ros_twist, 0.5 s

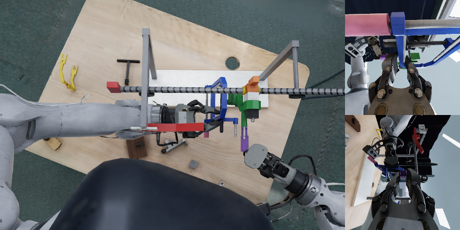R 295 -147 270, 17 99 0, -1 0 100, 16. L 361 -56 222, 36 -92 16, 93 37 3, 14. Camera 193 9 1092, 15 6 -99, 37 -93 0

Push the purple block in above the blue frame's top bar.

right_twist: {linear: {x: -0.001, y: 0.001, z: 0.000}, angular: {x: 0.00, y: 0.00, z: 0.00}}
right_gripper: {position: 0.000}
left_twist: {linear: {x: 0.001, y: -0.024, z: 0.000}, angular: {x: -0.04, y: 0.04, z: 0.05}}
left_gripper: {position: 0.000}
